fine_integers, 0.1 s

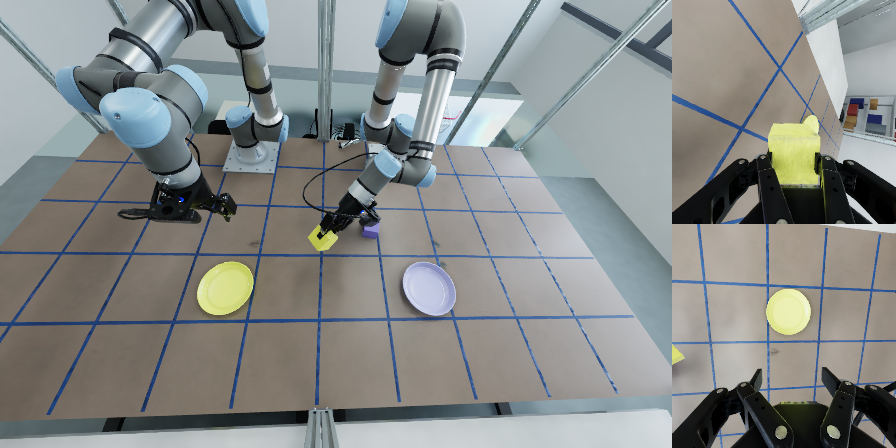R 570 -297 296, -5 -9 -99, 3 -100 9, 88. L 553 11 182, 41 -57 -71, 41 -58 71, 51. Camera 876 1 793, -52 7 -85, 1 100 7
56973,-29689,29563,30476,474,-746,8759,55345,1144,18167,22624,7232,3056,5137

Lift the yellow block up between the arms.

56974,-29690,29566,30476,474,-745,8760,55249,942,18063,22619,7222,3010,1017
